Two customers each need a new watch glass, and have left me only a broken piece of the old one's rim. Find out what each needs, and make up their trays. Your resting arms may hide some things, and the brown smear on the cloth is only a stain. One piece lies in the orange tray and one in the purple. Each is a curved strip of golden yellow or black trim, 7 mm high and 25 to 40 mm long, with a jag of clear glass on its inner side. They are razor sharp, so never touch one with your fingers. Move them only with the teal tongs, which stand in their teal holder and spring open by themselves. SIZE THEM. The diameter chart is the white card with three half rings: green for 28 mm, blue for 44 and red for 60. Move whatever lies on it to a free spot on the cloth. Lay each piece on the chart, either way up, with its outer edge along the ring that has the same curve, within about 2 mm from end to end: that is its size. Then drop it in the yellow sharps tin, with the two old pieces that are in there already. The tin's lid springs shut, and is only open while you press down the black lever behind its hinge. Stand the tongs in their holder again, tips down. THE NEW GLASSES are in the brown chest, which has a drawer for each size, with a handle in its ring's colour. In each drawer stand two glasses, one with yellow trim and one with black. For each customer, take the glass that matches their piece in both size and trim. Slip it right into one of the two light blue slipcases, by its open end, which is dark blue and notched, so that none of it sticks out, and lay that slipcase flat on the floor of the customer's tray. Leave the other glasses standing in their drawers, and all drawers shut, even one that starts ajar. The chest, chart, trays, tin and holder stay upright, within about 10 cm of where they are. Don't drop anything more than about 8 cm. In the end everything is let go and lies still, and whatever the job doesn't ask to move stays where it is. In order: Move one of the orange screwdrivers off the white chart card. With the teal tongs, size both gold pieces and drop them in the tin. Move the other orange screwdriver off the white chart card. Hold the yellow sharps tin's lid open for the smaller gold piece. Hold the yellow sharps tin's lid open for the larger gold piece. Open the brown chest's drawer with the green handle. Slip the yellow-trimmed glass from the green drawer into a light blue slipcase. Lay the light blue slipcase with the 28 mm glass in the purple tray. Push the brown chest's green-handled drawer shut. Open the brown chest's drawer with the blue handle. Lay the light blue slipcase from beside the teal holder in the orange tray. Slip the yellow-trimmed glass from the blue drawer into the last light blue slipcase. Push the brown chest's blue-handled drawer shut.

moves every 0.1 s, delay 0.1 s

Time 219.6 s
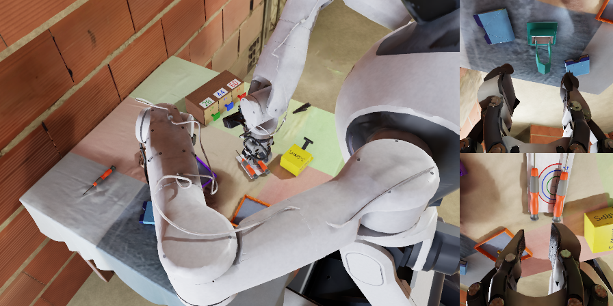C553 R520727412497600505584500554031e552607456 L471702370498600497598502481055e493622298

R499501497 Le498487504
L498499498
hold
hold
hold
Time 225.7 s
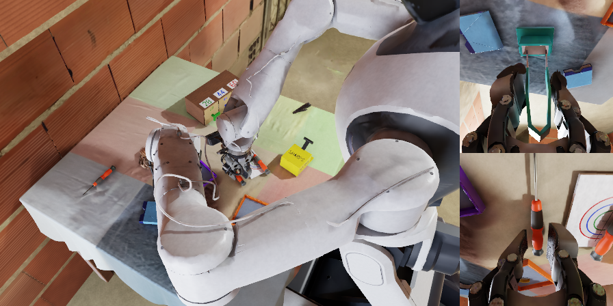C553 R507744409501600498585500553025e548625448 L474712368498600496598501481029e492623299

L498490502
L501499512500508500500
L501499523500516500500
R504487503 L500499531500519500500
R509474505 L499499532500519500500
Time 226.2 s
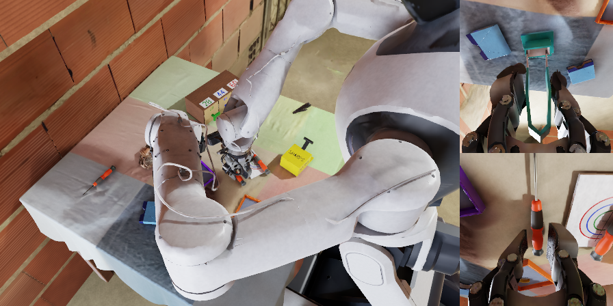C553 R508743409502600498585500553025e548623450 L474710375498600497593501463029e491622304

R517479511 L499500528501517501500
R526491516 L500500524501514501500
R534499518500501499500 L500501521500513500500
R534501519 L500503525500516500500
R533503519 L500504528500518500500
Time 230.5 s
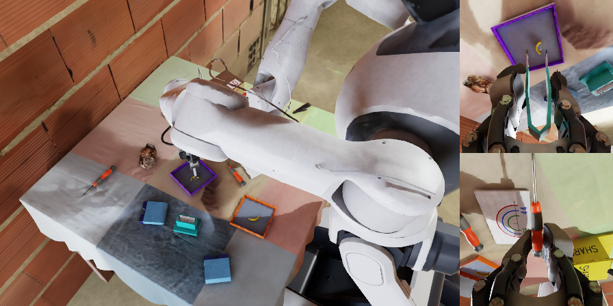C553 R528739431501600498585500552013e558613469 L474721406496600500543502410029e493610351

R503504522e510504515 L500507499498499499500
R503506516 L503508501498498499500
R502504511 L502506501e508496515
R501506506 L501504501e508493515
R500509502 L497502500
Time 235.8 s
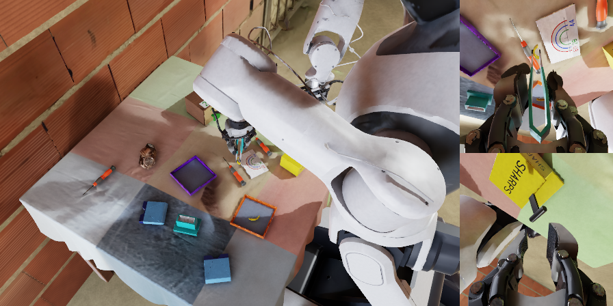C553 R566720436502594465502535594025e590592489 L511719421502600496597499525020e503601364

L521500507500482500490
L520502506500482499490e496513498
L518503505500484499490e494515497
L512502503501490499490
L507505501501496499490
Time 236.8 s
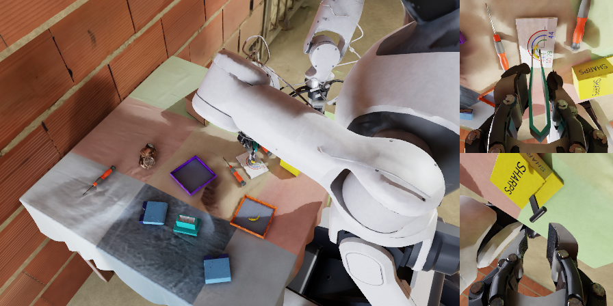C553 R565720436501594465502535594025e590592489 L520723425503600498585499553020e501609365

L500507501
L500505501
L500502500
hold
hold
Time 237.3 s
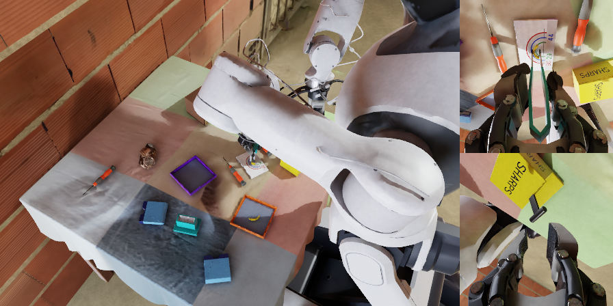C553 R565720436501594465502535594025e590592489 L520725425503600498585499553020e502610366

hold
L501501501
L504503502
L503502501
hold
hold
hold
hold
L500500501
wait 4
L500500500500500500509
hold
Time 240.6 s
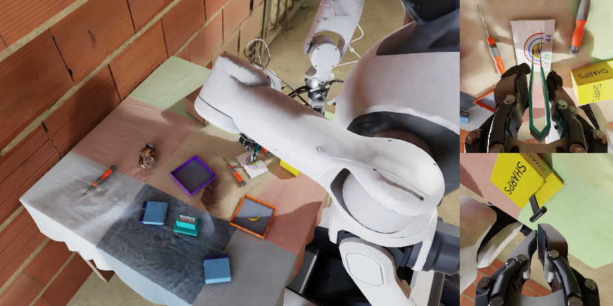C553 R565720436501594465502535594000e590592489 L521725425503600498585499553019e502610366

L500500500500500500492
L500485499
L501470499
L499475501500500501493
L504485498501494499493
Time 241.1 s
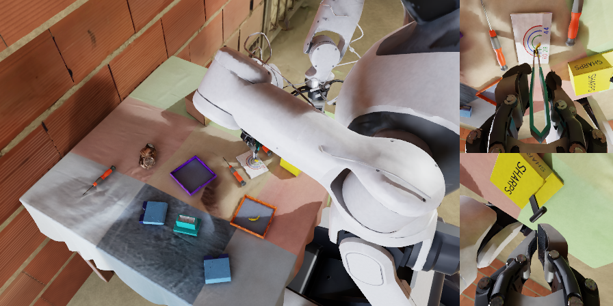C553 R565720436501594465502535594000e589592489 L522718425503600497585499552017e501607363

L511488492502488496493
R496501493 L515490490503485495490
R491502486 L517495489502483495490
R490506482 L520498488502483494490
R490510483 L520498488503483494490
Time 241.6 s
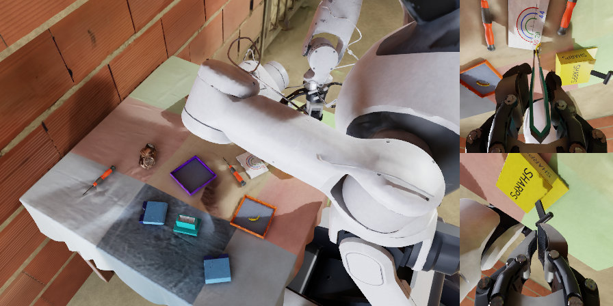C553 R562721432501594465502535594000e587594488 L528715421510599503568491573017e496608355

R495508489 L520497488503483494490e490508480
R499504496 L520497488503484494490e493504484
L509498492501492497490
L509499493501492497490
L510498494502489497490e498495494
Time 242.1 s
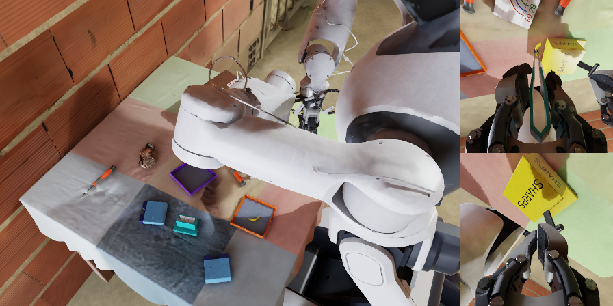C553 R561723430501594465502535594000e583596488 L535713416516598510548484586017e492612348

L512499492502490497490e500490497
L503499495501495500490
L504499495500496499490
L504499496501494498490e502489501
L505499497501494498490e503487502
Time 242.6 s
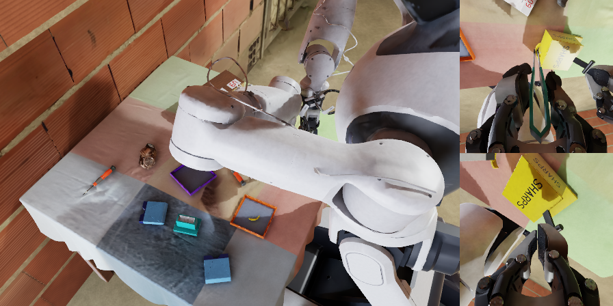C553 R561723430501594465502535594000e583596488 L540713414520597514534480592017e492610346

L502500496500495500490
L503500496501495499490
L504500496501495499490
L503500497500497499490e501496500
Le501495502
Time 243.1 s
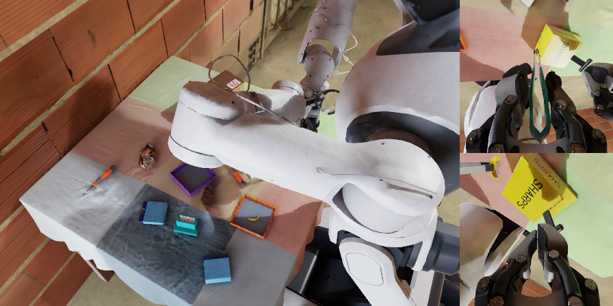C553 R561723430501594465502535594000e583596488 L542713412520597516527479594017e492608346

hold
hold
hold
R503504503
R506508506
R509510508
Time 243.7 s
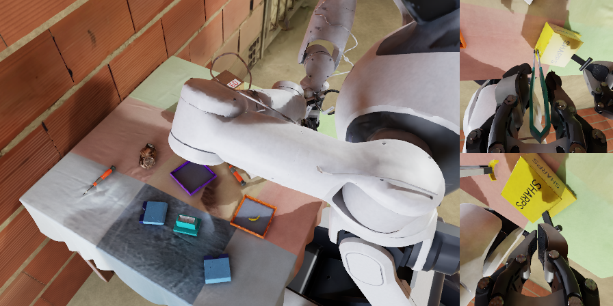C553 R562724431501594465502535594000e583597488 L542713412520597516527479594017e492607347

R509510508
R507512507
R507513506
R506514505
R505514503 Le502494502
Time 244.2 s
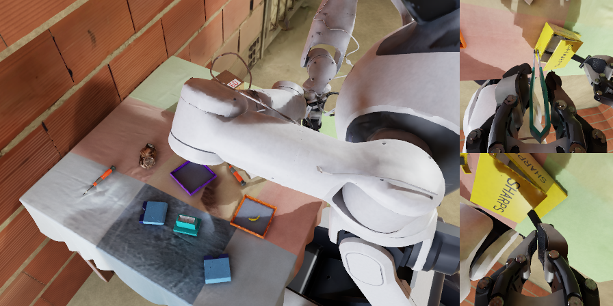C553 R565730434501594465502535594000e582601489 L542713412520597516527479594017e493607348

R502514501 L506501507e504497510
R501512499 L510502512
R500509498 L512502514
R500505499 L507501509
Re503504503 L506501507
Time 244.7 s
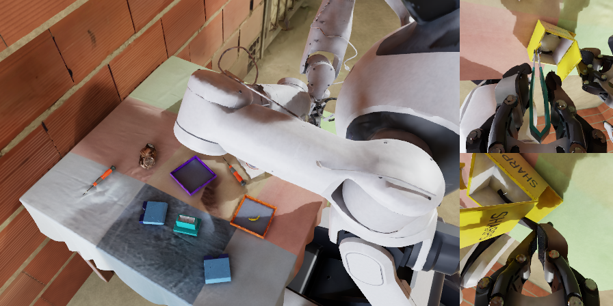C553 R565735434501594465502535594000e581605489 L545713416520597516527479594017e494607352

Re504503503 L506501507
L507501507
L506501507
L505501506
L505501506
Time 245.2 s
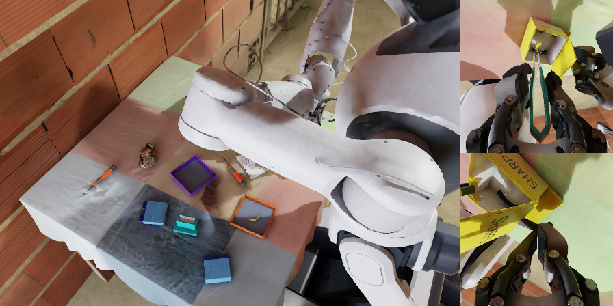C553 R565735434501594465502535594000e581606490 L548714419520597516527479594017e496608355

L505501505
L504500504
L502500503
hold
hold
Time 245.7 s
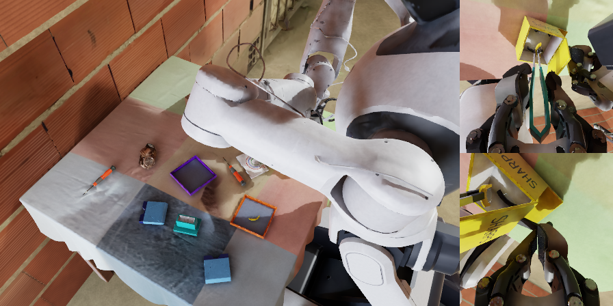C553 R565735434501594465502535594000e581606490 L549714421519597516527479594017e497609357

hold
hold
L501500500500500500509
hold
hold
L501500500500500500509
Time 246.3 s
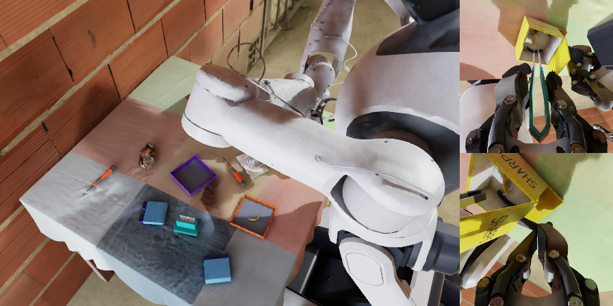C553 R565735434501594465502535594000e581606490 L549714421519597516527479594018e497609357

hold
hold
hold
L500500500500500500509
hold
hold
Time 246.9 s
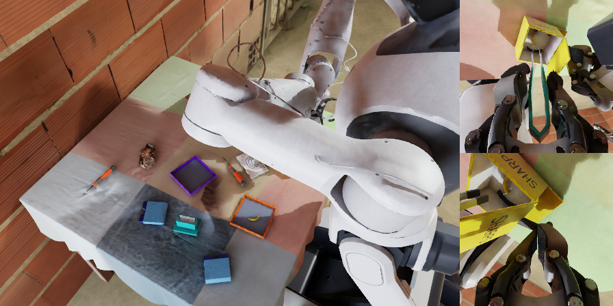C553 R565735434501594465502535594000e581606490 L549714421519597516527479594021e496609356

hold
L500500500500500500509
L490497489
L480494478
L480495480
L482497478497495502500
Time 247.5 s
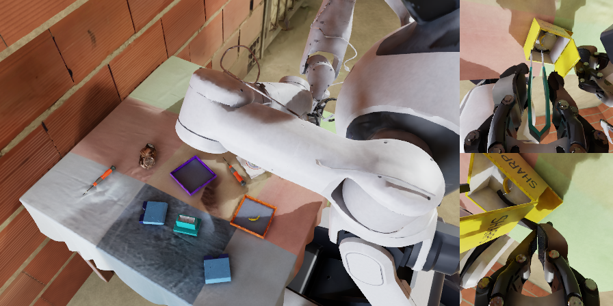C553 R565735434501594465502535594000e581606490 L544713415520597516527479594023e494607351

L480497472494491504500
L484498479496493503500
R501491500 L486499481494492504500
R501482501 L484500476491488506500
R497478498 L481500472490486507500
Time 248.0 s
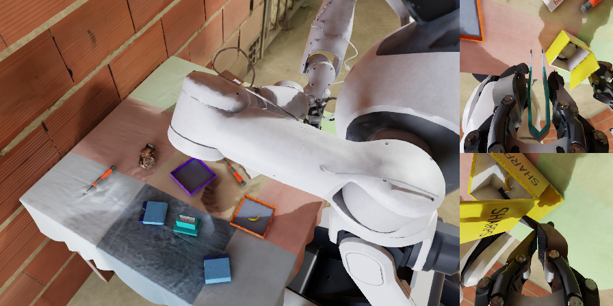C553 R566732434502594465502535594000e582604490 L536712404511599508512491599023e493603345

R493479495 L481501472490486507500
R492481493 L480503471493486505500
R492482493 L479505470497486502500
R493486495 L481505472499487501500
R499487504e513493503 L482506473499488501500
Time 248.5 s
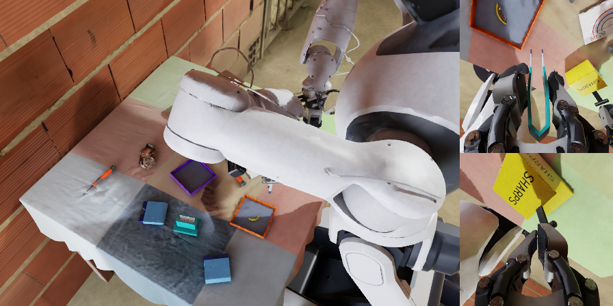C553 R563724431502594465503535594000e586598490 L527714390504600499487501599023e492599340

R504489511e519492506 L484506475499489500500
R506491513 L484506477500490500500
R505493511 L487505481500492500500
R503495507 L493503488500495500500
R500497503 L495505493500496500500
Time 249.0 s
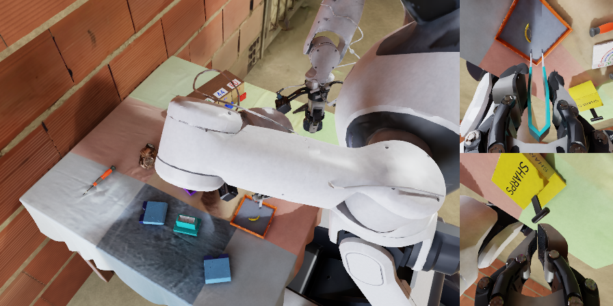C553 R566720436502594465502535594000e592594491 L521716380504600500473501596023e490600330

L495508494500497500500
L495509493499497500500e497509492
L496507494e498508492
L497506496500498500500
L497505496
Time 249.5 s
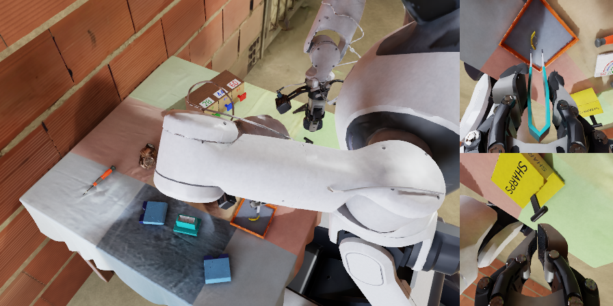C553 R565720436501594465502535594000e592594491 L519720377504600499469502595023e489603327

L496506496500498500500
L496506496500497500500
L497504497
L498502498
L498501499
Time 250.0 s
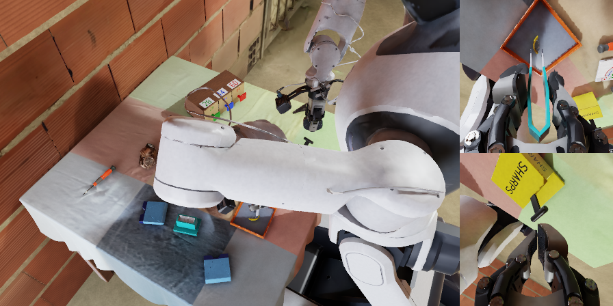C553 R565720436501594465502535594000e592594491 L518722376504600499467502594023e489604326

L498500499
hold
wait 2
L500504499501501500500
L500507498502501500500
L502508496502501499500
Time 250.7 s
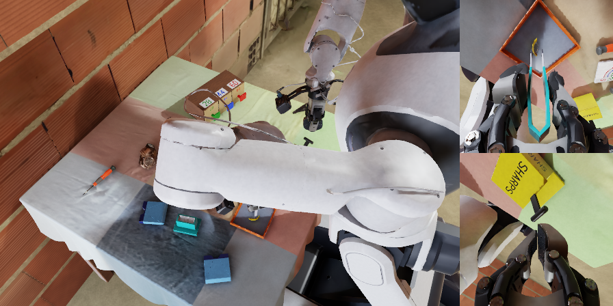C553 R565720436501594465502535594000e592594491 L518723376503600501468500595023e489605325

L502505497
L502505498
L502506500
L501507500
L501505500
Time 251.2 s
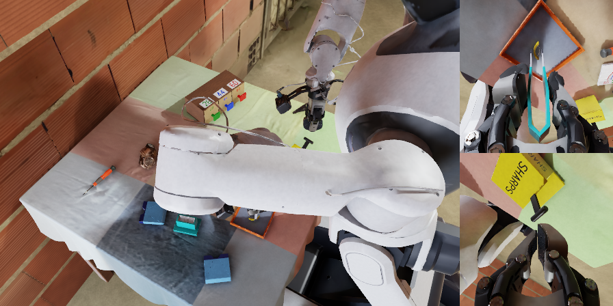C553 R565720436501594465502535594000e592594491 L518726375504600502468499595023e489607325

L501502500
hold
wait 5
L501500500500500500490
hold
L500500500500500500489
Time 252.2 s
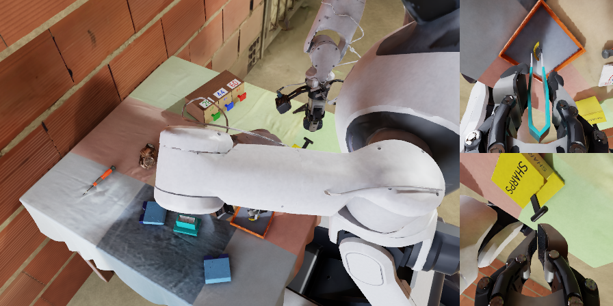C553 R565720436501594465502535594000e592594491 L518726375504600502468499595020e488608325

L500500500500500500490
L500500500500500500490
L500500500500500500490
L500486502
L500471505500502500490
